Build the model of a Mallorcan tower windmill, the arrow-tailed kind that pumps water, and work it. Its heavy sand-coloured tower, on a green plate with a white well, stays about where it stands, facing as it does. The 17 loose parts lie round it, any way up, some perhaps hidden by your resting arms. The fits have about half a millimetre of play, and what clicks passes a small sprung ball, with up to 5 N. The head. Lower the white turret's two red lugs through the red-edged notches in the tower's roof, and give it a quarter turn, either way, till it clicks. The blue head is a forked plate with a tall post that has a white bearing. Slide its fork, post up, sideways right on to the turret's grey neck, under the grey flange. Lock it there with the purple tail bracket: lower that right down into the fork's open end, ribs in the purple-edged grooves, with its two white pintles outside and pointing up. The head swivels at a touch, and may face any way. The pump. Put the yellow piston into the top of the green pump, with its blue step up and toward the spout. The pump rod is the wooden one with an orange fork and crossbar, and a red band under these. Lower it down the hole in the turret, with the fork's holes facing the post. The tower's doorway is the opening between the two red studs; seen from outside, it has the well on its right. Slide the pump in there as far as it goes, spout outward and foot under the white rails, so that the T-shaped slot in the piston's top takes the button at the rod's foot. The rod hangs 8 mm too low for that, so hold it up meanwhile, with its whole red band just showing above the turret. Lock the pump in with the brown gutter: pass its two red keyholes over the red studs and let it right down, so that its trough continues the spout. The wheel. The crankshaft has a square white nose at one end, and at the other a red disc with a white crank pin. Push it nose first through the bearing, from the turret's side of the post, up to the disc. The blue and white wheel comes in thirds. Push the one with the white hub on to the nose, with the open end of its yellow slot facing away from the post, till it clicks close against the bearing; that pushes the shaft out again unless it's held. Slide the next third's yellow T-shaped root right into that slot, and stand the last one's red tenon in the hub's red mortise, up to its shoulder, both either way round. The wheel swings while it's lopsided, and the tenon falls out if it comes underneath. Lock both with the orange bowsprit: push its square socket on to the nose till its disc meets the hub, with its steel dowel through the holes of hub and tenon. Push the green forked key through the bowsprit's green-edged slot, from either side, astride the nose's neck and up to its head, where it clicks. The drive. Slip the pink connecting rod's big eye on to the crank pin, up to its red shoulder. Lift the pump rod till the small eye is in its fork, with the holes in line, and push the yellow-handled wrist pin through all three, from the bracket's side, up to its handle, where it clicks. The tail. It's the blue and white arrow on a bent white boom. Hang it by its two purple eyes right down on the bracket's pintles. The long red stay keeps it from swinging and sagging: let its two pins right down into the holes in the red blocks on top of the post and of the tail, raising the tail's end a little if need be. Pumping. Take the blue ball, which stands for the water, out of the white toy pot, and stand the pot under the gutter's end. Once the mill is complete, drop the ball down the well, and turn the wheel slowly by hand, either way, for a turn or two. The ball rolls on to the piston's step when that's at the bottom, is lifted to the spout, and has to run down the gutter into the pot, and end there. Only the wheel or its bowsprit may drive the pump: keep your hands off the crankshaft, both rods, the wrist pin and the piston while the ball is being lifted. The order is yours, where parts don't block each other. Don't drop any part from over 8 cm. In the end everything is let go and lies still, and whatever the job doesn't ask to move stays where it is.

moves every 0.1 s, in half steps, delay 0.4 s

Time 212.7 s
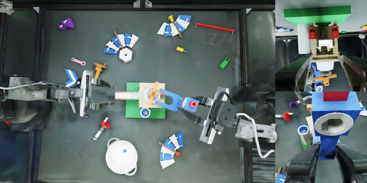C584 R526629255419550530535501594020 L477651261587549499502499600043

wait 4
R498498501
R494498502
R493500504
R493500504
R491500502
R491500502
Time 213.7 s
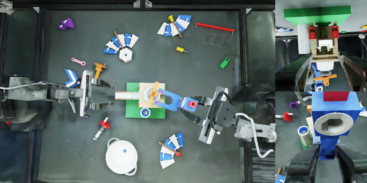C584 R526629255418550530534500594020 L477651261587549499502499600043

R494500502
hold
hold
hold
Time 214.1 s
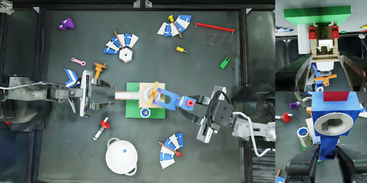C584 R524629255418550530534500594020 L477651261587549499502499600043

hold
hold
hold
hold
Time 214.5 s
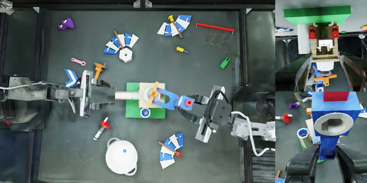C584 R524629256419550530534500594020 L477651261587549499502499600043

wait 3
R491500502
R484500506
R487500506
R485500507
R483500504
R484500506
R486500505
R486500505
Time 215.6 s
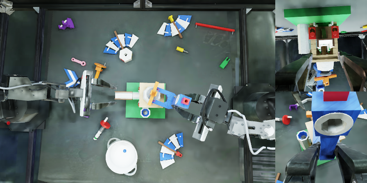C584 R522629256419550530534500594020 L477651261587549499502499600043

R486500505
R490498504
R491500505
R490500504
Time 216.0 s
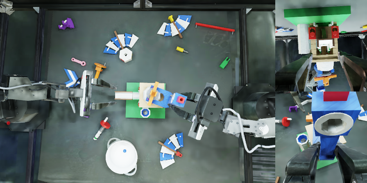C584 R519629257419550530534500594020 L477651261587549499502499600043

R490500504
R491498502
R493500501
R493498504
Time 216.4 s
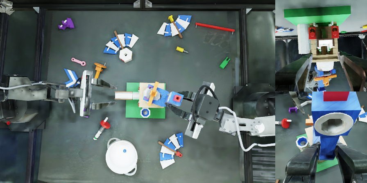C584 R517629258419550530534500594020 L477651261587549499502499600043

R494500502
R494498502
R493500504
R493500504
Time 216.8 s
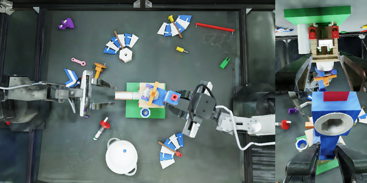C584 R515629259419550530534500594020 L477651261587549499502499600043

R494500502
R497496503
R497496503501500502490
R497494503
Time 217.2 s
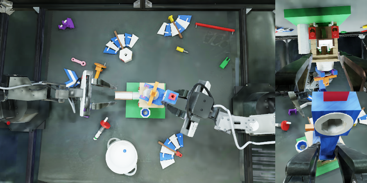C584 R514629259419550530534500594020 L477651261587549499502499600043

R498492504504500502490
R498494504
R497492503
R497494503
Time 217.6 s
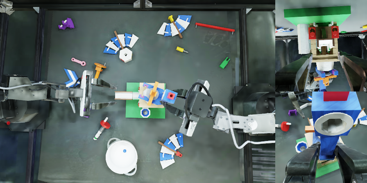C584 R513628259418550530534500594020 L477651261587549499502499600043

R497494503
R497494503
R497492503
R498494504
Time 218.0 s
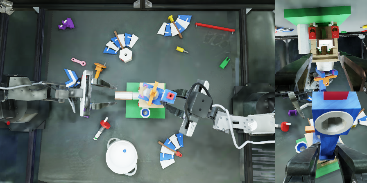C584 R513628259418549530534500594020 L477651261587549499502499600043

R497492503
R497492503
R498494504
R498494504
R497492503
R497494503
R498494501
R498496501
R500500500500500500490
hold
hold
R500500500500500500515
R500498500500500500515
R500498500500500500512
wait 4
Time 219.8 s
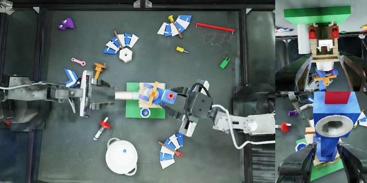C584 R513628260418549530534500594033 L477651261587549499502499600043

R507498499
R513494497
R518490493
R518490490
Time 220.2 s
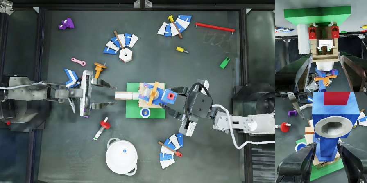C584 R513628260418549530535500594033 L477651261587549499502499600043

R515496490
R515500490
R516498491
R516498488
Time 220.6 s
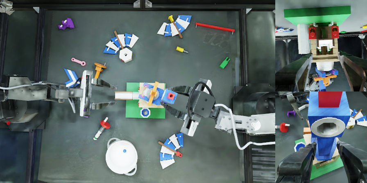C584 R515626260419549531535500593033 L477651261587549499502499600043

R516498488
R515500490
R513502491
R512500492
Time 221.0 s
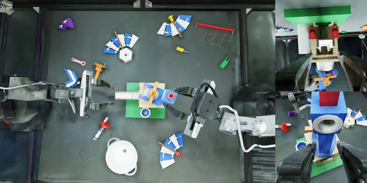C584 R516625259419549531536500593033 L477651261587549499502499600043

R513502491
R513502491
R513502491
R513502491
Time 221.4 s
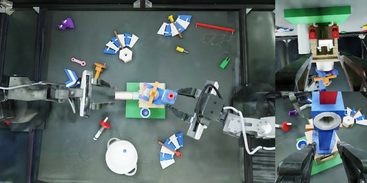C584 R518624259419549531536500593033 L477651261587549499502499600043

R513502491
R512502489
R512504489
R511502491
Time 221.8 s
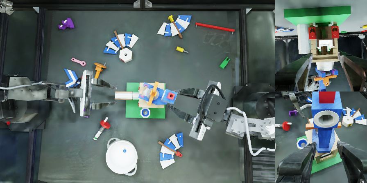C584 R519623258419549531536500593033 L477651261587549499502499600043

R509504492
R508504493
R506504495
R506506495
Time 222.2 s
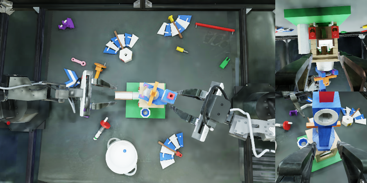C584 R520622258419549531536500593033 L477651261587549499502499600043

R505506496
R503504497
hold
hold
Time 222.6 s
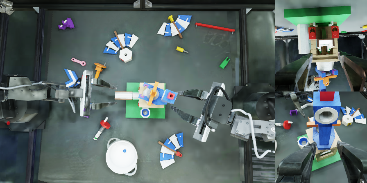C584 R521623257419549531535500594033 L477651261587549499502499600043

hold
L503494519502498499500
L506490537500496497500
L509484559502494496500
L512478569502494496500
L509476577502494496500
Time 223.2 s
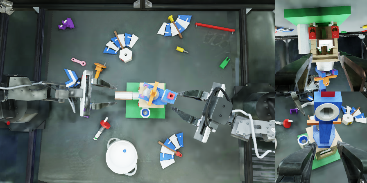C584 R521623257419549531535500594033 L476651262587549499502499600043

L503480582503496497500
L502482572503496497500
L494486572504496499500
L488488574504496502500
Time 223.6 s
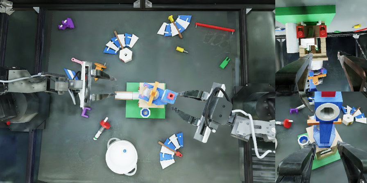C584 R521623257419549530535500594033 L476650271588548502499499600043

L483488584503494503500
L474492583504494505495
L470494582502494506495
L466496580502492506500
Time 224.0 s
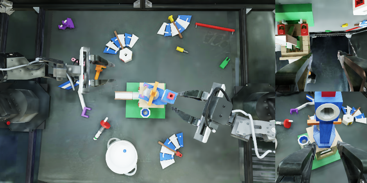C584 R521623257418549530535499594033 L474648285587549505495499600043

L462496578502492509500
L457500575502492511500
L452500573502492511500
L448504572502492511495
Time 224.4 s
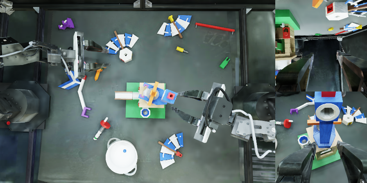C584 R521623257418549530535499594033 L468649298585552508491499600039

L444504570502490511495
L443506566501490513500
L439504564501490513500
L436506561501490513500
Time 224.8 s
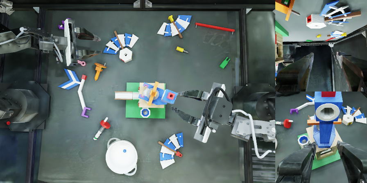C584 R521623257418549530535499594033 L459650309580559512486499599037

L434506558499488514500
L431506555499488514500
L428508552499488514500
L428506552498488515500
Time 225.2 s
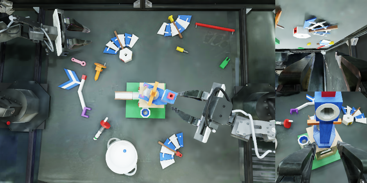C584 R521623257418549530535499594033 L448653319574566515481499598035

L426506549498488515500
L426506543500488516500
L431504539499488514500
L454500529501492510500
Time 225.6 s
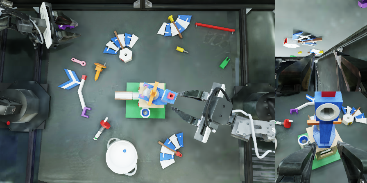C584 R521623257418549530535499594033 L436655326566573518473500596035

L463498524501494507500
L464498523501494507500
L464498523501492507500
L467496523502492506500
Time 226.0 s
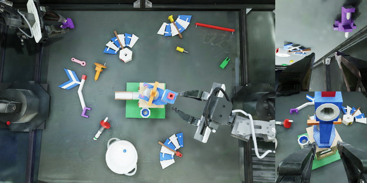C584 R521623257418549530535499594033 L425657330559578519468501595035

L475496519501494504500
L477494520501494504500
L482494519503496503500
L482494519504496505500
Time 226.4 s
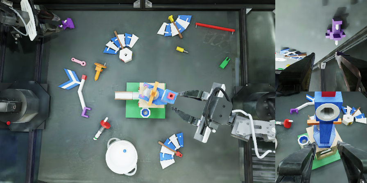C584 R521623257418549530535499594033 L419658332555581520465501594035

L482494519503496503500
L483494520503496503500
L487492519
L495492515
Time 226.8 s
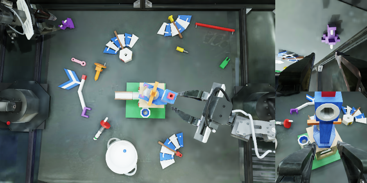C584 R521623257418549530535499594033 L415659333552583520463501593035

L498492515
L496492514
L498492515
L499494511
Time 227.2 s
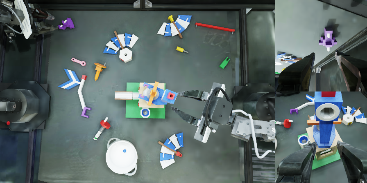C584 R521623257418549530535499594033 L414659333551584520462501592035

L498496507
L498498504
hold
hold
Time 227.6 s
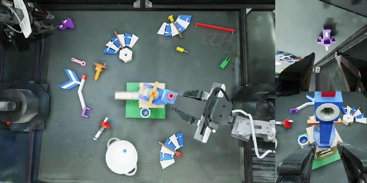C584 R521623257418549530535499594033 L413658334551583521462500592035

hold
hold
hold
hold
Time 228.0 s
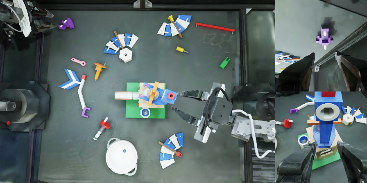C584 R521623257418549530535499594033 L413658335551583522461500592035

L510516505502500499500
L516530510503500497500
L521536509502502496500
L517526501
L517524496
L517522496
L519522494
L518520493
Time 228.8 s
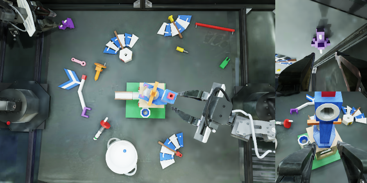C584 R521623257418549530535499594033 L415662338552582524460499592035

L515518493
L513514494
L512516492
L513514494
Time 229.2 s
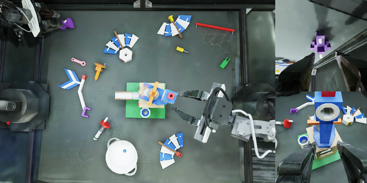C584 R521623257418549530535499594033 L417665339553582524460499592035

L512510492
L509506492
L506504492
L506502492
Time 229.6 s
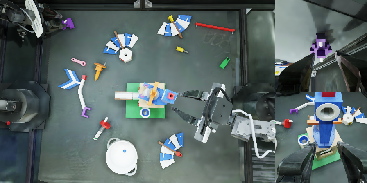C584 R521623257418549530535499594033 L418668339553582524460499592035

L506502492500504500466
L506502492500504500466
L505502490498504501480
L503502492498502501488
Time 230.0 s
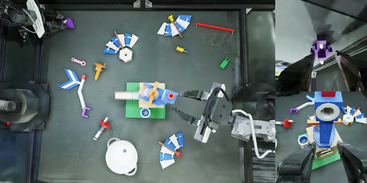C584 R521623257418549530535499594033 L418668340553582524460499592035

L502504493498502501488
L502502496500500500488
hold
L502502496
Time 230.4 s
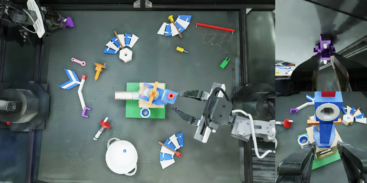C584 R521623257418549530535499594033 L419668339553582523461499592013

L502502496
L499502496
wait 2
L499488498
L500474500
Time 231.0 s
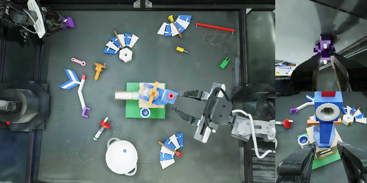C584 R521623257418549530535499594033 L419668339553582523461499592013

L498450501
L499428508
L522432494503506492490
L541444477505510485490
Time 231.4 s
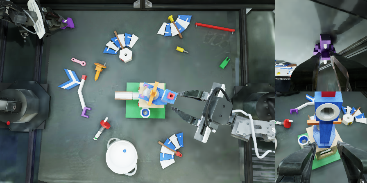C584 R521623257418549530535499594033 L419668338553582522462500592013

L556454464506512479490
L539470474504508483490
L539472472501508483490
L546470465501508480490
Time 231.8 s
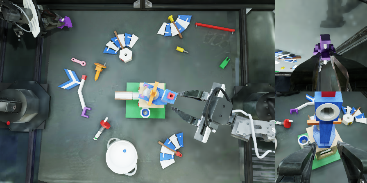C584 R521623257418549530535499594033 L422659334556580520465501594013

L557464456502510477490
L540472473501506483490
L539472472501506483490
L545472466501508480490
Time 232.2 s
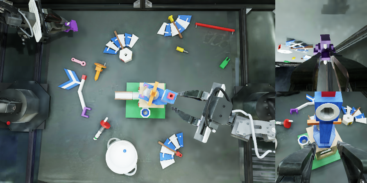C584 R521623257418549530535499594033 L429655328564575516471503596013

L558466454500512476490
L540472470501508483490
L539472472501506483490
L546470465501508480490
